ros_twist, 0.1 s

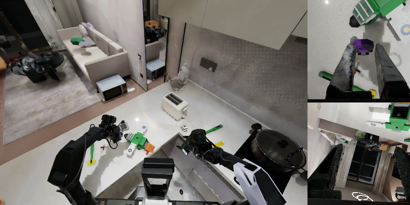R 328 -141 246, 59 45 -67, -73 65 -21, 65. L 376 240 225, 48 -20 -85, -81 -48 -34, 26. Camera -50 2 966, 70 3 -72, 4 -100 0

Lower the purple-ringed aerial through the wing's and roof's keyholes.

right_twist: {linear: {x: 0.000, y: 0.000, z: 0.000}, angular: {x: 0.00, y: 0.00, z: 0.00}}
right_gripper: {position: 0.065}
left_twist: {linear: {x: 0.068, y: -0.126, z: -0.067}, angular: {x: -0.84, y: -0.38, z: 0.68}}
left_gripper: {position: 0.013}
